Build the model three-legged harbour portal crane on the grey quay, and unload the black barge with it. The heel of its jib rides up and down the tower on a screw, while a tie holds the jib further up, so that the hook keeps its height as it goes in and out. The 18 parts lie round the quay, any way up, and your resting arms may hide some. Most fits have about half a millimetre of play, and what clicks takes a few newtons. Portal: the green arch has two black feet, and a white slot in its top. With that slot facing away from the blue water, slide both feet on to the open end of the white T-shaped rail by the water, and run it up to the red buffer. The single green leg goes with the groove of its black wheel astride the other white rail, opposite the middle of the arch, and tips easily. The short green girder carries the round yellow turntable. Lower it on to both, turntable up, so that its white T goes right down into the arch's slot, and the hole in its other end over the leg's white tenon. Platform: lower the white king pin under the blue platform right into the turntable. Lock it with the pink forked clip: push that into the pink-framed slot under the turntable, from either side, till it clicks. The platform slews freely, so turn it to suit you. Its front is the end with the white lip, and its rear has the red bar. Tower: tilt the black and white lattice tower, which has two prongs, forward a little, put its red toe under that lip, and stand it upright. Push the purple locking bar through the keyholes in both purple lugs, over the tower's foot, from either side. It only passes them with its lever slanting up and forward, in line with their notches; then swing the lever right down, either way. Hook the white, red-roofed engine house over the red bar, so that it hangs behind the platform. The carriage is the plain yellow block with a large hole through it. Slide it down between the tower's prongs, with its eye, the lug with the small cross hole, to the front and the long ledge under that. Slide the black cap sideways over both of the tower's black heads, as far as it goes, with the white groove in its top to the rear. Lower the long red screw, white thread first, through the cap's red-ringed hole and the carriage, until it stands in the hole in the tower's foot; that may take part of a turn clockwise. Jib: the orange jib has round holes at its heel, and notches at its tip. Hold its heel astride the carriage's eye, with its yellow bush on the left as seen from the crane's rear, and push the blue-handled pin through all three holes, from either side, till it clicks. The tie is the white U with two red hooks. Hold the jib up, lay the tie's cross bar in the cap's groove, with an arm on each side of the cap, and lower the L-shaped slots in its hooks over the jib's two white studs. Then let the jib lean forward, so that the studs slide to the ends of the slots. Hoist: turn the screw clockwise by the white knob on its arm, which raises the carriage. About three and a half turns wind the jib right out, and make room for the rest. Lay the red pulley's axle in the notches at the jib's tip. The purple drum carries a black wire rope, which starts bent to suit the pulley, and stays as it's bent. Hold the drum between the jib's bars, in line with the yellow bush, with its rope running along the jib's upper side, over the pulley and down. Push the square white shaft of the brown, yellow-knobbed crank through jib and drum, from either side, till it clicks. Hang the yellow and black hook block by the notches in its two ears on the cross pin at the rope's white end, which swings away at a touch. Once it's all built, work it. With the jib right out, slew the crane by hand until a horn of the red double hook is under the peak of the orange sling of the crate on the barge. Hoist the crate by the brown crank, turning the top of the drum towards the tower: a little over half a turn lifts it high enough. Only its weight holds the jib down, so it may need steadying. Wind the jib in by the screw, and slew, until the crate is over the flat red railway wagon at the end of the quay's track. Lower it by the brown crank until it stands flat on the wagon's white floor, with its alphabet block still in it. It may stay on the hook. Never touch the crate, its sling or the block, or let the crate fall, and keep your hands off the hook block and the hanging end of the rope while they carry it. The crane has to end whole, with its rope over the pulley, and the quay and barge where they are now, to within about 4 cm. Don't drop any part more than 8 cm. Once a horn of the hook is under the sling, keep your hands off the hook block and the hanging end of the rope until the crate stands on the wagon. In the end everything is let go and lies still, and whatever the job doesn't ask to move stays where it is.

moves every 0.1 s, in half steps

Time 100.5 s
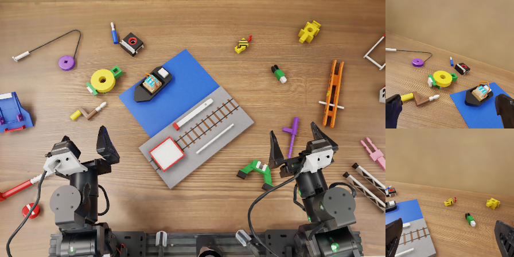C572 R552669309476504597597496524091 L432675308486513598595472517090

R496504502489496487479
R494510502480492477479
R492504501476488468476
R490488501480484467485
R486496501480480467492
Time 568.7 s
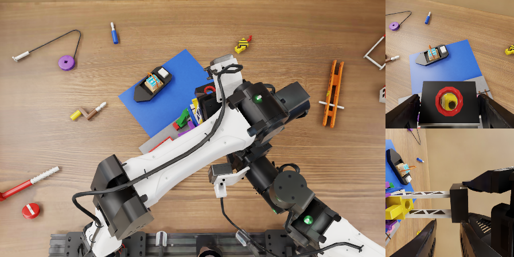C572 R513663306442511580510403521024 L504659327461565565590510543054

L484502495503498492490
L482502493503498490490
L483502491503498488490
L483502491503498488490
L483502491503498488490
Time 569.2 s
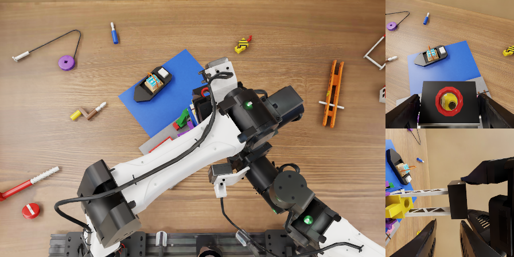C572 R513663306442511580510403521024 L503659326464565568591506542054

L481502489503498488490
L481502489503496488490
L481502489503496488490
L483502491501496490490
L486502493501496490490
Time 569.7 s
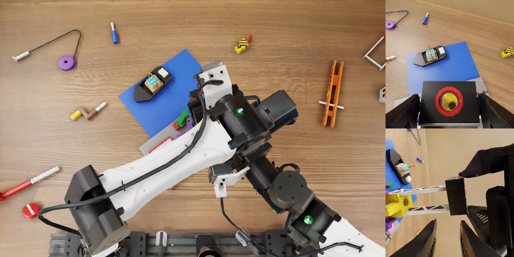C572 R513663306442511580510403521024 L501659325467564569591502542054

L488502493499496492490
L488502493499496492490
L488502493499496492490
L488502493499496492490
L490500495499496492490
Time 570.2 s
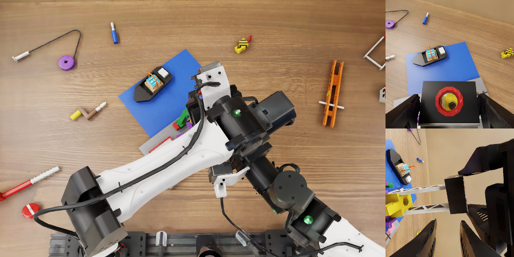C572 R513663306442511580510403521024 L500659324467564570591501542054

L494500496498498494490
L496500496
hold
hold
hold
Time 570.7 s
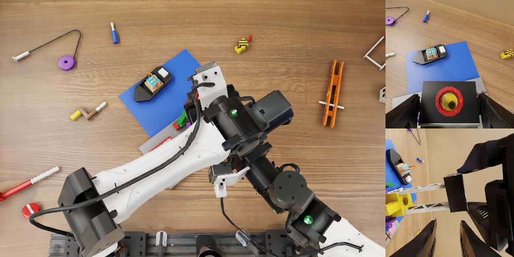C572 R513663306442511580510403521024 L500659324468565569590498544054

hold
hold
R510512525
R521522550498502498500
R526542564494500494500
R511542541495492492500
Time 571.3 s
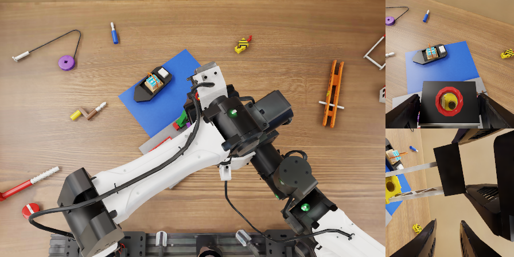C572 R518665315447511584512403520024 L500659324468565569590498544054

R500534530501482492500
R496524528507474492500
R496534528507474490500
R491530517505474490500
R477522508509470489500
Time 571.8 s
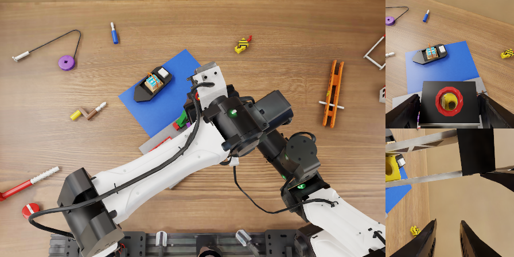C572 R520670323440510580508402518024 L500659324468565569590498544054

R472510504513468491500
R472502504515468491500
R474494504517472493500
R474494504521472493500
R476502502521470491500
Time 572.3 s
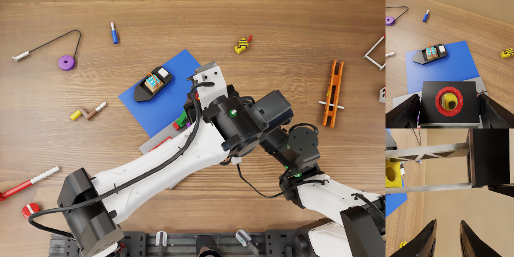C572 R517671325429505570502400509024 L500659324468565569590499543054

R478508502521470489500
R482504499517476491500
R486500495510484495500
R490496495506490496500
R494494500504494498500
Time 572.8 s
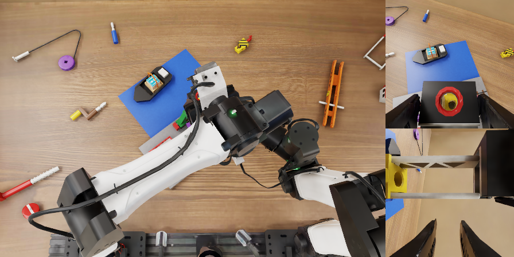C572 R515672325422503562498400503024 L500659324468565569590499543054

R496494502
R498494504
R500498504
hold
hold
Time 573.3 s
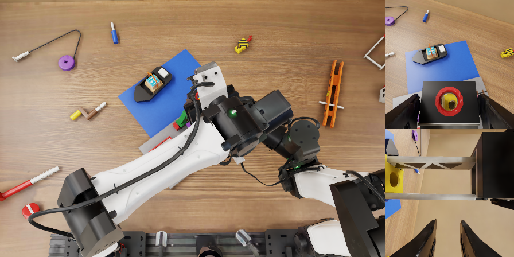C572 R515671325421502561498400501024 L500659324468565569590499543054

hold
hold
R490502505
R483504507500500502500
R481504507
R480502503
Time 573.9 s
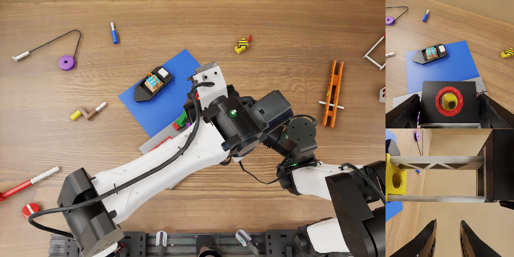C572 R513673326420503560498400502024 L500659324468565569590499543054

R480496503502502504500
R482494505504502504500
R486496503
R486496499
R486492497
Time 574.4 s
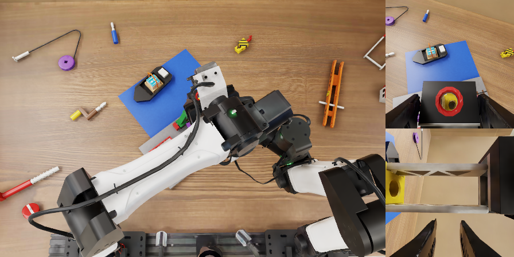C572 R511673327420502560498400501024 L500659324468565569590499543054

R484492495
R490492497
R492494499
R496494500
R494494500
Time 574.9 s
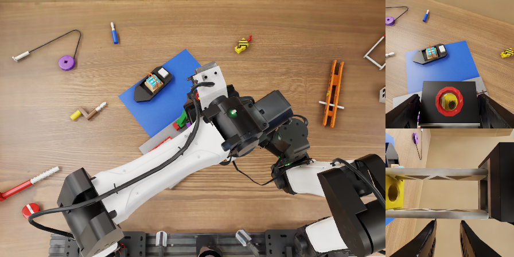C572 R510673326420502560498400501024 L500659324468565569590499543054

R494494500
R494494498
R496496500
hold
hold
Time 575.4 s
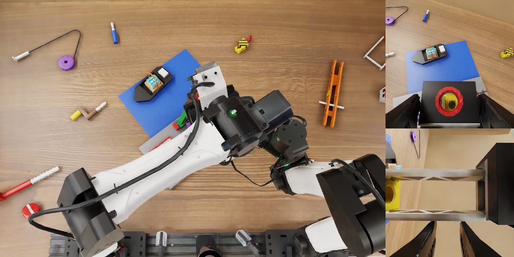C572 R509672327421501561499400500024 L500659324468565569590499543054

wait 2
R496500496 L504500500
R494500494500496500500 L508500499
R496500494 L512500501500502498490
R495500492 L514500503
R495500492500494500500 L516500505
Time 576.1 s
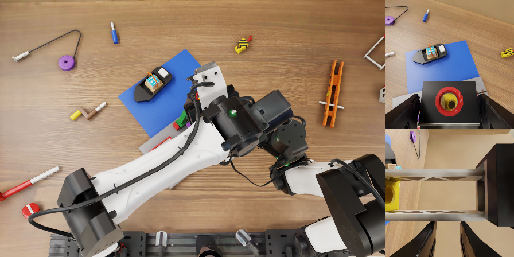C572 R509672327421501561499400500024 L500659324468565569590498543054

R495500492500494500500 L518498505502502496490
R493500489500494500500 L522498506
R493500487500492500500 L524500508
R493500489500492500500 L522500506500498496490
R493500489500492500500 L520500505500494496490
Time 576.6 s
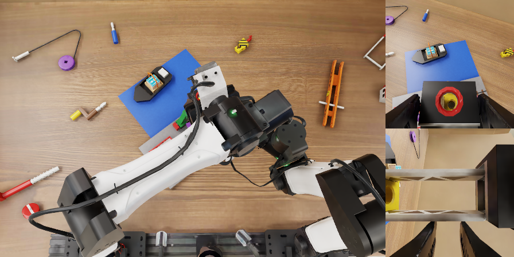C572 R509672327421501561499400500024 L500659324468566568590498544054

R493500489500492500500 L520498507502502496490
R493500489500492500500 L517498509502510494490
R493500489500492500500 L518500507500508500490
R493500489500492500500 L516502501498500504490
R493502489500494500500 L512500503502496496490
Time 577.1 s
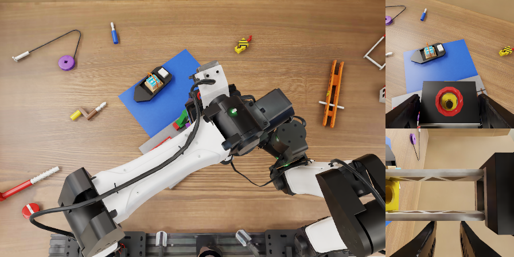C572 R509672326420500560500400500024 L501659324469566568591499542054

R494502494 L511498509507496486490
R496502494 L514500505507498492490
R496502494 L514500503502500498490
R496502494 L516500503
R496502494 L516500503
R496502496 L516500503
R496502496 L516500503
R498502496 L516500503
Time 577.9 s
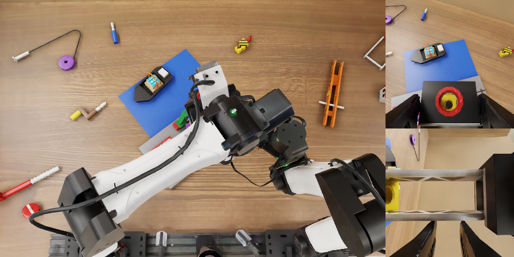C572 R509672326420500560500400500024 L500659324469566568590498543054

R498502496 L516500503
R498502496 L516500503
R498502496 L514500503
R496502496 L512500503
R496502494 L512500503
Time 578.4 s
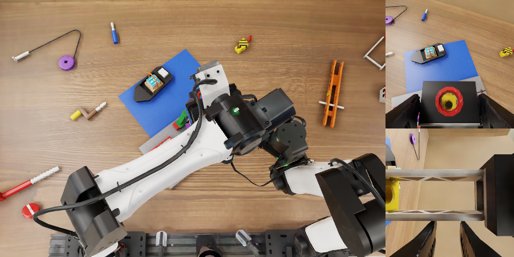C572 R509672326420500560500400500024 L501659324468566568590499543054

R496502494 L512500501
R496502494 L510500501
R496502494 L510500501
R496502494 L510500501
R496502494 L510500501
R496502494 L510500501
R496502494 L510500501
R496502494 L510500501
R496502494 L510500501
R496502496 L508500501
R498502496 L506500500
R502502500500500500500 L500500502500500498490
R506502504500502500500 L496500502500500500490
R506502504 L496500502
R506502504 L496500502
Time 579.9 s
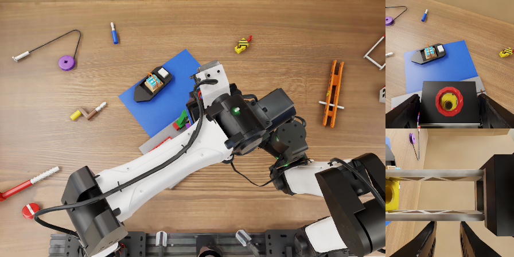C572 R509672326420500560500400500024 L501659325468566569590499543054

R506502504 L496500502
R506502504 L496502502
R506502504 L496500502
R506502504 L496500502
R506502504 L496500502
R504502504 L496502502
R504500504 L494502502
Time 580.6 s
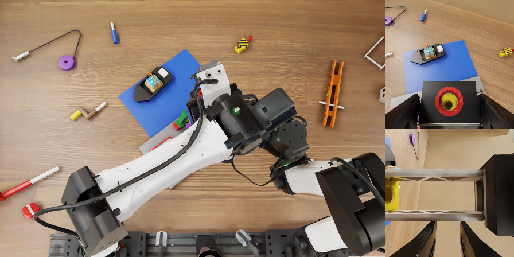C572 R509672326420500560500400500024 L501659325469566569591499542054

R504500502 L494502502
L494502500
L494502500
L494502500
L494502500
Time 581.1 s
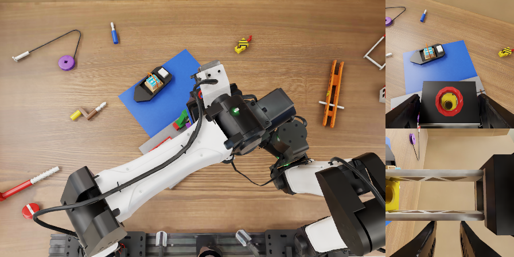C572 R509672326420500560500400500024 L501659325469565569591499542054

L496500500
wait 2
L500500498
L504500498500502500490
L504500498500502500514
L502500500500500500514
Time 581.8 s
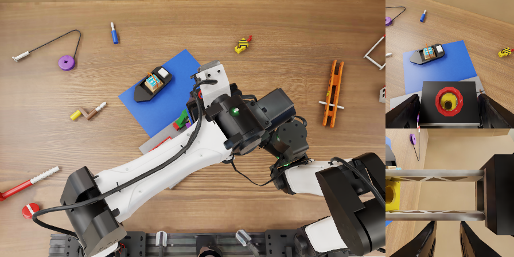C572 R509673326420500560500400501024 L502659325470565569591497542061

L500500500500500500512
R504496504 L494502496496502506500
R504496504 L494502496495504508500
R504498504 L494502496495504508500
R502498504 L494502496495504508500
R502498504 L494502498495504508500
R502498502 L494500498497504508500
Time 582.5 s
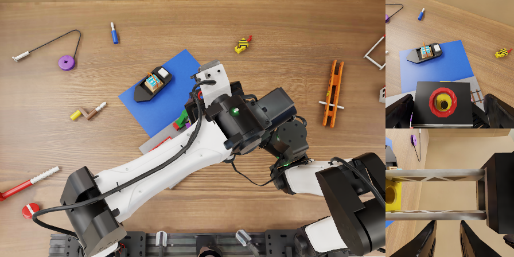C572 R509673326420501560500400501024 L502659325471566569590496543067

L496500498498502506500
hold
hold
hold
hold
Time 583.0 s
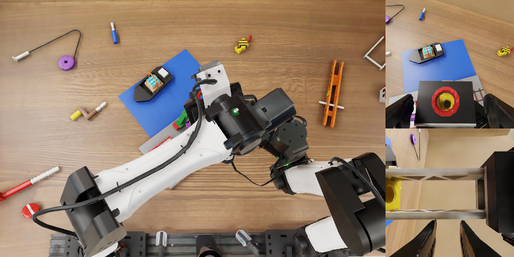C572 R509672326420500560500400501024 L502659325470566569591498542067

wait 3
L502498502
L502498502
R508502499 L509488491
R516502499498496500500 L516476477502502500500
R533502488 L514466471502498496500
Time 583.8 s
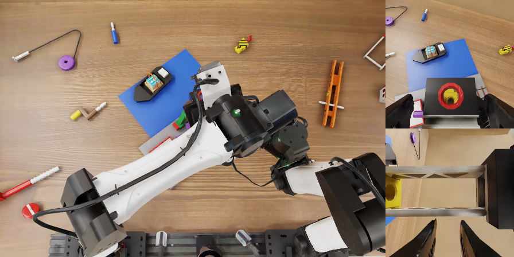C572 R511673326421500561500400501024 L501656322469566568591501541067

R550500477 L506462470502492494500
R546502469500494500500 L476478498501482492500
R538502471500492500500 L456496525501474490500
R532504472498492500500 L437508538496472494500
R524502478498492500500 L444508532496476494500
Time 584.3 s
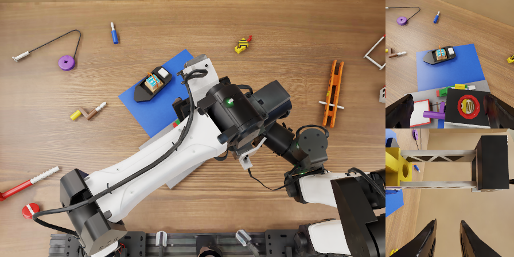C572 R520673322421500561500400500024 L494652323462567564586500551067

R511500485498492502500 L442510524494478494500
R503502490498494502500 L434512519492476493500
R502504494496494502500 L420512520491472491500
R502506496496496502500 L439510512492480493500
R502506498 L437510506493480491500
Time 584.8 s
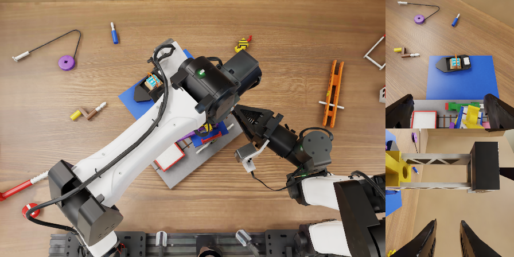C572 R520672321420499560500400498024 L481654330454570554577500564067

R502508500494498502500 L428508501493478491500
R502510500494498500500 L414508504493474491500
R502508500 L434506499495480492500
R500508500 L436508492493480491500
R500504502 L429510487493478491500
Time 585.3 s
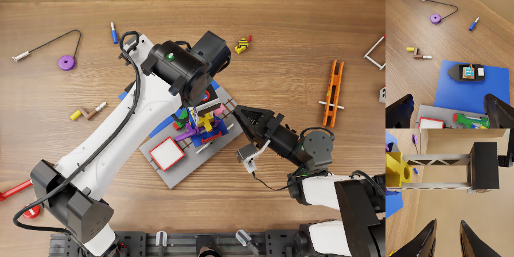C572 R521672320419499559501400500024 L467655332449574545566500575067

R500504502 L413512486493472489500
L435508485495478490500
L439508482495478490500
L434514475495476488500
L418516474495470488500
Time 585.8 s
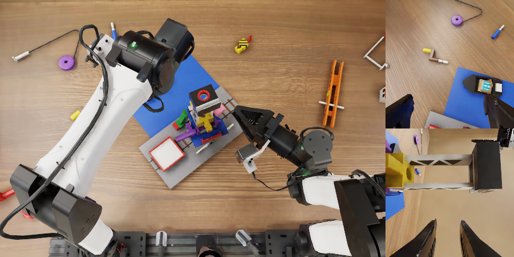C572 R521673320419500559500400501024 L451656331446577533552501585067

L414516470497468486500
L418518468497468486500
L422520466497468486500
L424522467499468486500
L424524465499468484500
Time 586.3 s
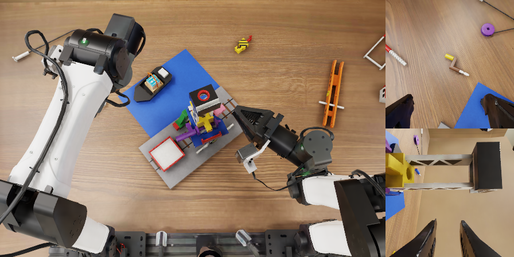C572 R521673320419500559500400501024 L433659325444581517532502595067

L426524465499470484500
L428526465499470484500
L430528463499470486500
L433530461499472486500
L435530457499472486500
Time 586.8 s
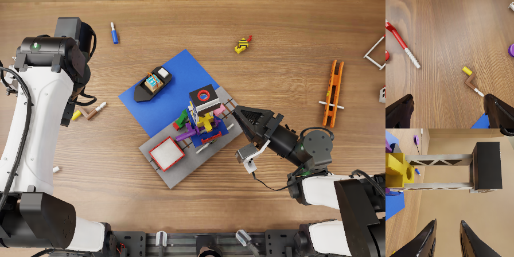C572 R521673320419500559500400501024 L415663318448585503508502600067

L437532453501472486500
L441532454501472486500
L448532446501472484500
L452534442503472484500
L458532443505474486500
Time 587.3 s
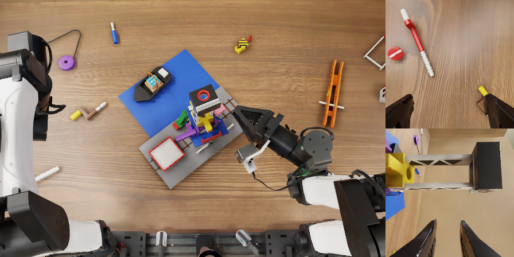C572 R521673320419500559500400501024 L401669308454589491486502599067

L462532439505472486500
L466534437505472486500
L472532442505474486500
L485524461505482488500
L492522467505486490500
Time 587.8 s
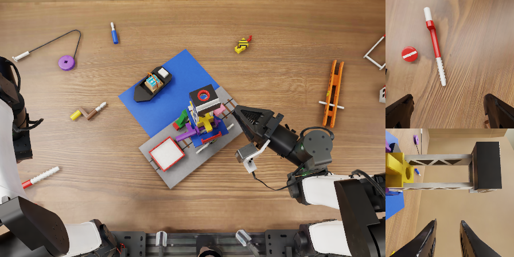C572 R521673321419500559500400500024 L393673297462591484468503595067

L494522470507488490500
L494522468507488492500
L496518474507488492500
L500516478504490494500
L499516482504492494500
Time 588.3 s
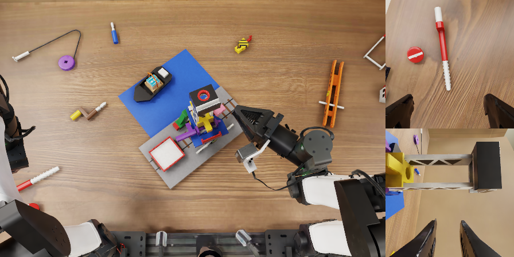C572 R521673321419500559500400500024 L391676291466592483460503592067

L501514482504492494500
L499514482504492494500
L499514482504492494500
L501512486504494496500
L505510492504498496500
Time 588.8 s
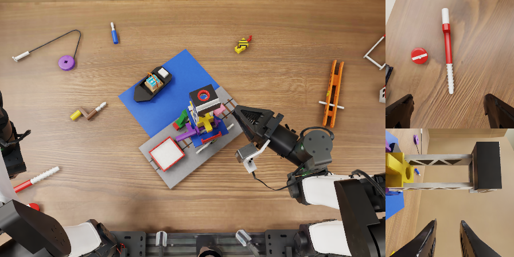C572 R521673321419500559500400500024 L390677289468593481456503590067

L506508496506500496500
L506508496
L508508497
L508508497
L506506498
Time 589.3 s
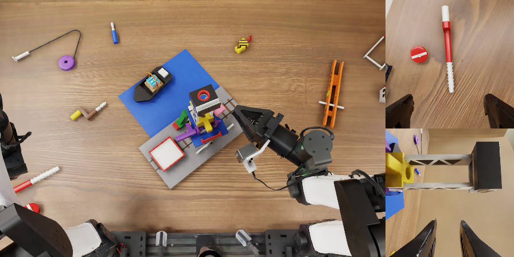C572 R521673321419500559500400500024 L390678288469594483456502590067

L502504498
hold
hold
hold
hold
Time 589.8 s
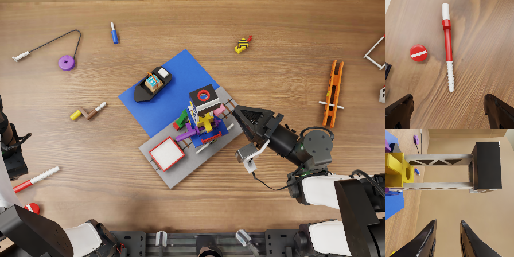C572 R521673321419500559500400500024 L391678288470594484456501590067

L490528503495498508486
L478556504491496515486
L476570500485496519493
L475578490480494521489
L477580484478494523489
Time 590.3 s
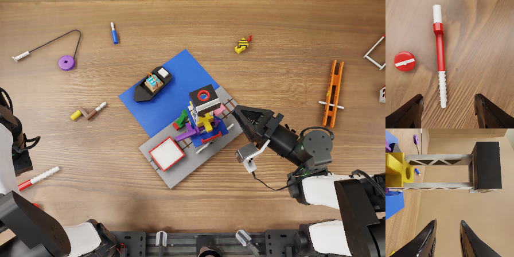C572 R521673321419500559500400500024 L386690289461590483454497589045

L477574480478492523495
L485550483481494519500
L489540483485494517500
L489534483487496517500
L491536481487496515500
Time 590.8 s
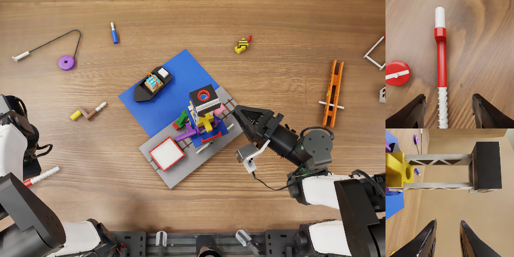C572 R521673321419500559500400500024 L384700287453585476452498588043

L495534482485496513500
L497528486487496513500
L497524488489498511500
L497522490489498511500
L497520490489498509500
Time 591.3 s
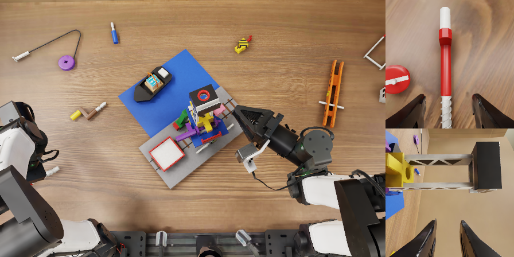C572 R521673321419500559500400500024 L383704285448581473451497587043

L497522490489498509500
L497520492489498509500
L499514492489498507500
L500508494492500505500
L500506498494500504500
